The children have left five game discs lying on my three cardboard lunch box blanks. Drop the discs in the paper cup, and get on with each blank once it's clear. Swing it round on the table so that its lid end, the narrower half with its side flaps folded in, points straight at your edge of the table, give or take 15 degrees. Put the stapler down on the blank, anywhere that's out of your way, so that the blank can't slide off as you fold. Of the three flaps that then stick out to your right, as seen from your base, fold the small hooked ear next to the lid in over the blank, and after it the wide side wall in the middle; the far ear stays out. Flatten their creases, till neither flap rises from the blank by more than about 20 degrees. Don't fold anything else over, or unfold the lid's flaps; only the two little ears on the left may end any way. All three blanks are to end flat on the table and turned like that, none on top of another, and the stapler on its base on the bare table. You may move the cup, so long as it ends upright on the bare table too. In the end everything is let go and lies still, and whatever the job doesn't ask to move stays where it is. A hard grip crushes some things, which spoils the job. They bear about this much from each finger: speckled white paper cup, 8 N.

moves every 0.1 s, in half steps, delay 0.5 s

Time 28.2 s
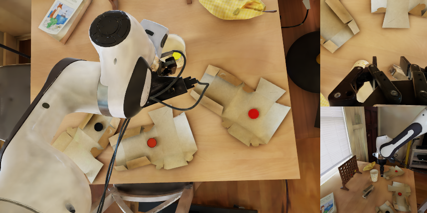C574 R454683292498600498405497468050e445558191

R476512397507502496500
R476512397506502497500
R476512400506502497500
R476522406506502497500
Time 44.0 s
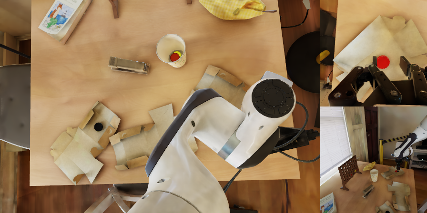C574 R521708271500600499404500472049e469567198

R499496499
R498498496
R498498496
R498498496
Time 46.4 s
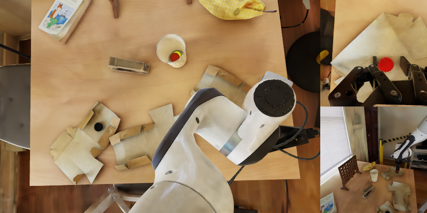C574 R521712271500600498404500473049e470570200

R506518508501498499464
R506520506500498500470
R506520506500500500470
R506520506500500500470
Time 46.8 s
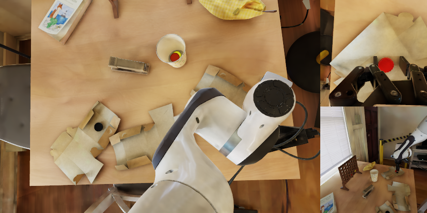C574 R521712271500600499404500473042e470570200

R506520506
R506520506
R506520506
R506520506
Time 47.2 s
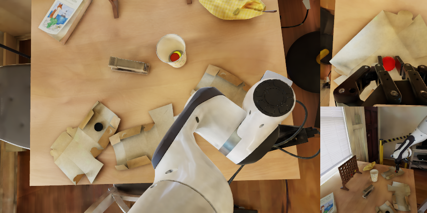C574 R521712272500600500404500473030e470569199

R506486506
R506452506
R499418510500498500490
R490388510
R461382524497488500490
R434386537494482500490
R419410545494480500490
R415434549493480499490
R421450546493482499490
R428458544494482497490
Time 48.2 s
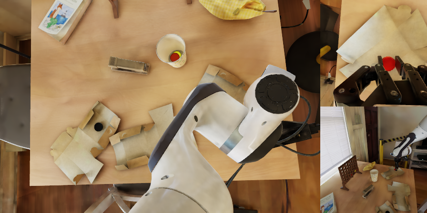C574 R521704275500600502404501471030e469567197

R433458544494484497490
R435456546493484496490
R433454547493484496490
R432454548493484496490
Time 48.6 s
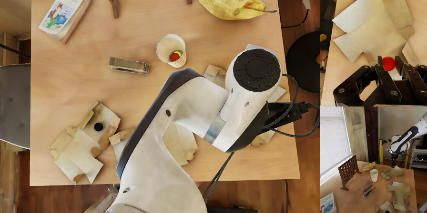C574 R508691285499600503409500459030e463562194

R433456550493484496490
R433462550493482496490
R435470554493482496490
R436476555493482496490
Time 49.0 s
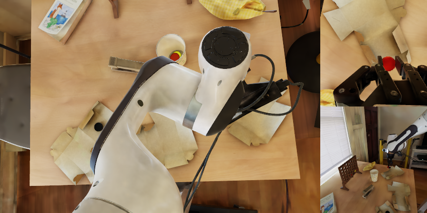C574 R498687292499600503413500451030e460562195

R436490558493482496490
R438498560494480494490
R441506557494480494490
R459506544494484494490
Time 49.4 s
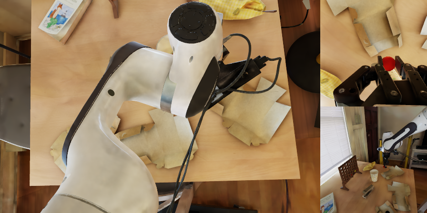C574 R485680301498600503419500442030e457562196

R467508538494486494490
R475506532494488494490
R478506529494490494490
R479504525494490494490
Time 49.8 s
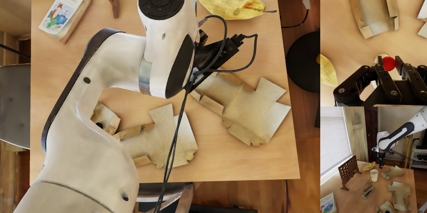C574 R475678308498600503424500435030e455565199

R484504520494490494490
R486502517493492493490
R489502514493494493490
R490500513494494494490
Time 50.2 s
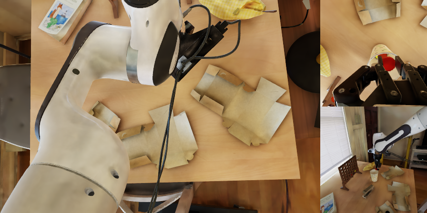C574 R468680314498600503428500430030e453569203

R489500512494494494490
R490500510494494494490
R494500506494494494490
R499500504494496494490
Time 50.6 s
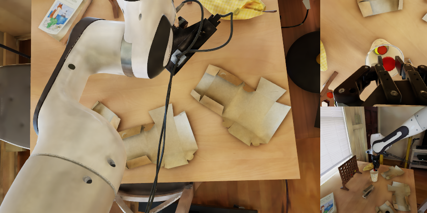C574 R465681317498600502431500428030e452572205

R503498500494498494490
R504498498494498494490
R504496498494498494490
R504496498494498494490
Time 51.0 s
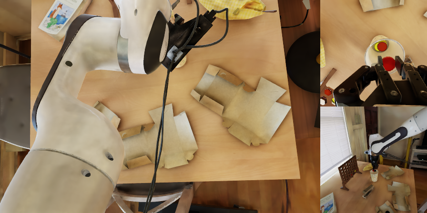C574 R463681319498600502432500426030e452573206

R503496500496498496490
hold
hold
hold
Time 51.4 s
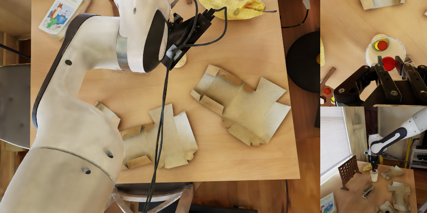C574 R463682319498600502433500426030e452574206

R501502499500502497519
R503500497500502497519
R503500497501502499519
R501498499500502500512
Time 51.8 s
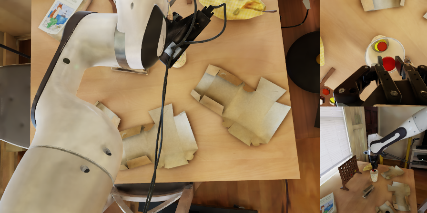C574 R463681319499600500434499425030e452575207

hold
hold
hold
hold
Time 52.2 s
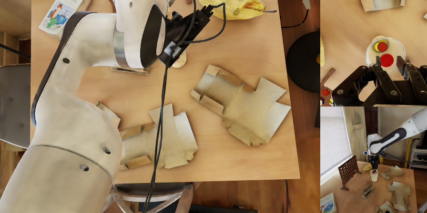C574 R463681319500600500434500425046e451575207

hold
hold
hold
hold
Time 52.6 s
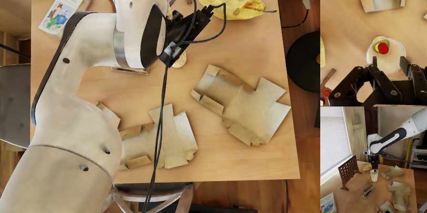C574 R463681319500600500433500426049e451574207

R475496479
R452494460
R433492442
R423488430
R422488423
R426488421
R429496418
R430502420
R431506421
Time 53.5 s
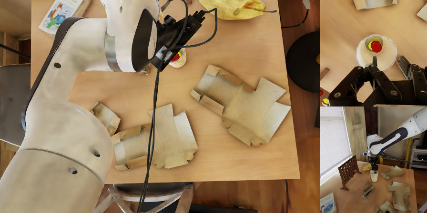C574 R455681315500600498433499426049e448571204

R431510421
R430512423
R429514424
R427514426
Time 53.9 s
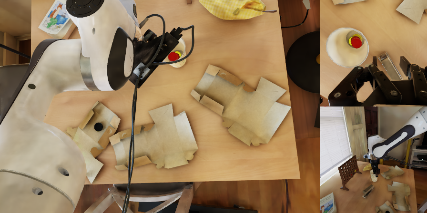C574 R443681305500600498433498426049e444565199

R429512427506498500500
R430512428506498500500
R430512428506498500500
R430512428506498500500
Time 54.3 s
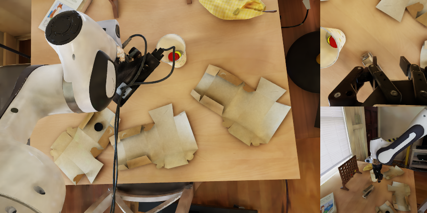C574 R434683297500600497433498426049e441560194

R429510430507498498500
R429510430507498498500
R429510430506498500500
R430510431
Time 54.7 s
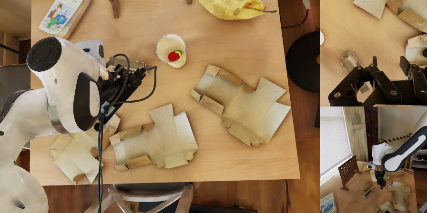C574 R421687286500600497433498426049e438557189

R435522435
R439534442506498500500
R445540448506498500500
R461532463506498500500
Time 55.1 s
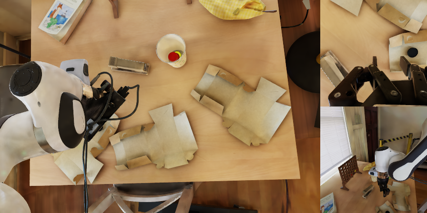C574 R410690276500600497432498426049e435555186

R475538479
R486540492
R491544497
R490542499
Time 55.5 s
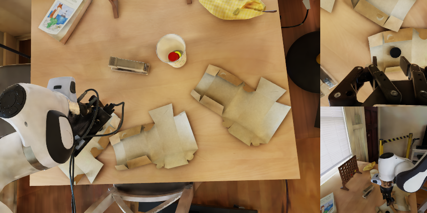C574 R401694268500600497432498426049e432554184

R489538500
R487532499
R486526500
R487522502
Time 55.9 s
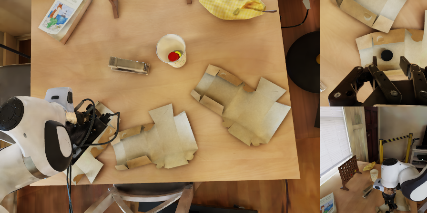C574 R398699264501600498432499426049e430555184

R487522502
R486522503
R486516503
R487512505
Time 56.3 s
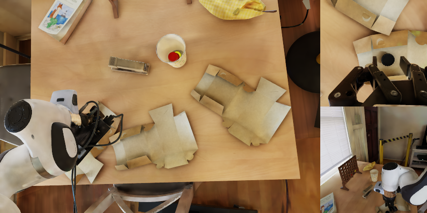C574 R398705263501600498432499427049e429558187

R487506505
R489504506
R489502506
R489502506
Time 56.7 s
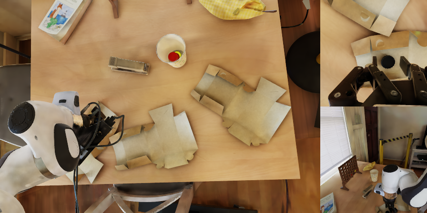C574 R397707263501600498432499426049e428559188

R490504505
R493504502
R499502501
hold
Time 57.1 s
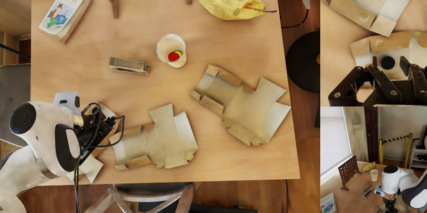C574 R397708263501600498432499426049e428559189

R504500501
R504498501
hold
hold
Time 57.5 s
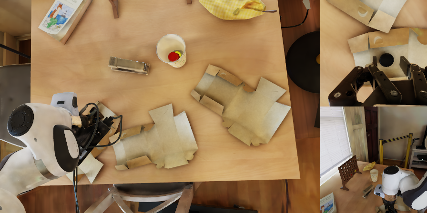C574 R395708263501600500433500426049e427560189

hold
hold
R497510500
R497524500
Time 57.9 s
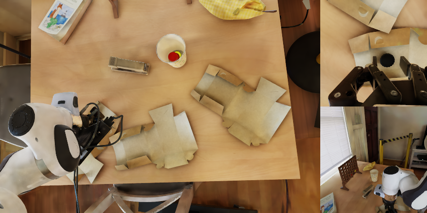C574 R396708264500600500433500426049e428560189

R496534502
R496544504
R496534504
R496522507
R496516507
R496516507
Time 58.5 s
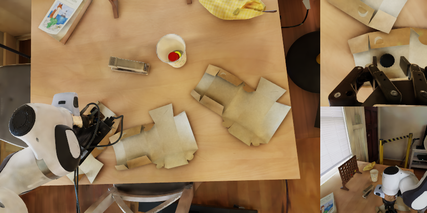C574 R396710263500600500433500426049e427560190

R496516507500500500460
R497516506500500500460
R497518503500500500460
R496520496499500499464
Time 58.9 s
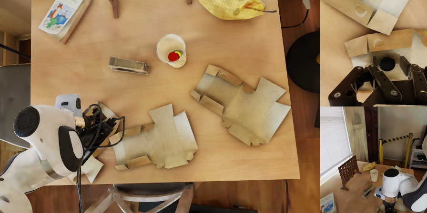C574 R396712263500600500433500426049e427562191

R496520493497500500470
R496520493497500500470
R496520493497500500470
R496520493
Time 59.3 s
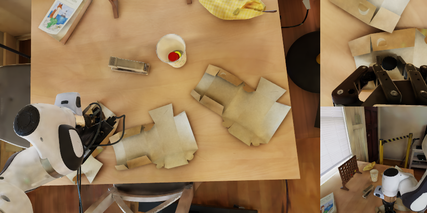C574 R396712265500600501433501426030e427562192

R496520493
R496520493
R496520493
R496486493
R496452493
R501418499497502500490
R511386503496506499490
R536382517496514499490
R559392528497520500490
R573414533497524500490
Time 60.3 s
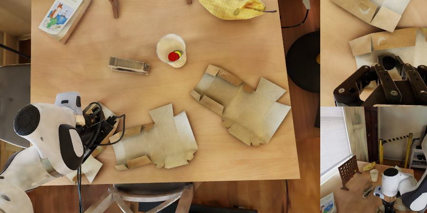C574 R396712265500600501433501426030e427561191

R580436537496528499490
R577448540494530500490
R572452543494532500490
R547462528496524502490
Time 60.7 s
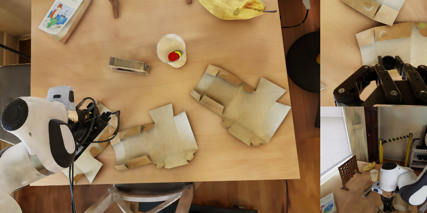C574 R397699269500600502430501429030e430557187

R546462530496524502490
R549462533494526503490
R559460542494528503490
R546468533494522503490
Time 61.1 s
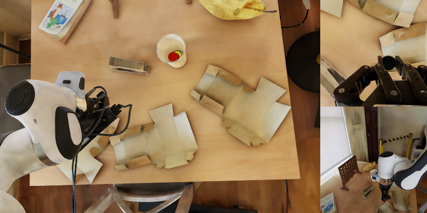C574 R408694276501600502422502437030e434555186

R550468537494522503490
R551470540494526503490
R559466548494528503490
R543470536494522503490
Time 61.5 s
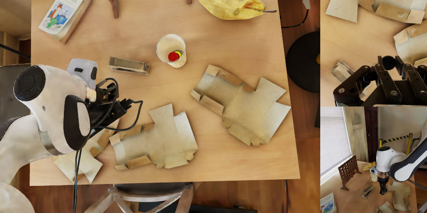C574 R417690282501600502415502447030e436555187

R546470538494522503490
R548468543494526503490
R558464549494528503490
R542470537494522503490
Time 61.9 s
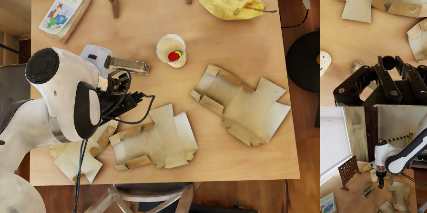C574 R427686290501600502409502458030e438557189

R545472540496524504490
R548474545496528504490
R558474552496530504490
R542478540496522504490
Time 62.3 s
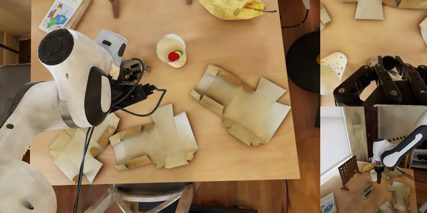C574 R435683296502600502405502469030e440558191

R545486543496526504490
R545492545496528504490
R549494550494530503490
R538494541494524503490
